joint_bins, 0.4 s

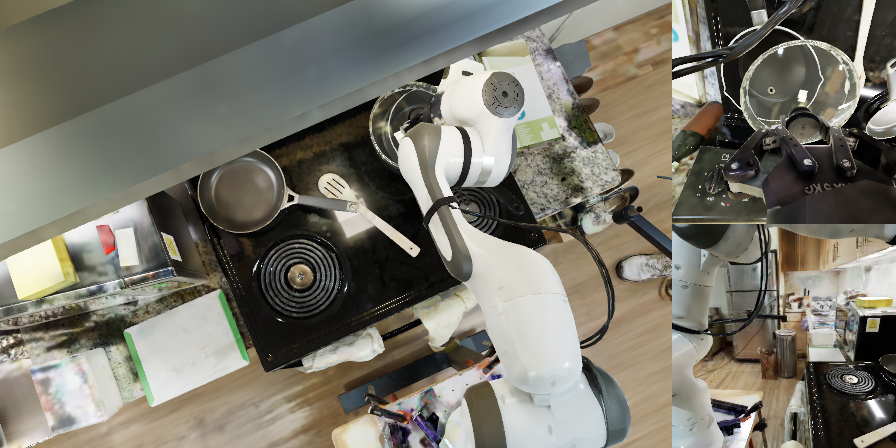R joints 2 21 -18 -91 20 126 -34, 721 -135 262, 30 8 -95, -21 98 2, 53. Camera 452 177 1271, 13 -6 -99, -41 -91 0

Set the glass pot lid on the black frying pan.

138 128 129 127 124 130 140 34
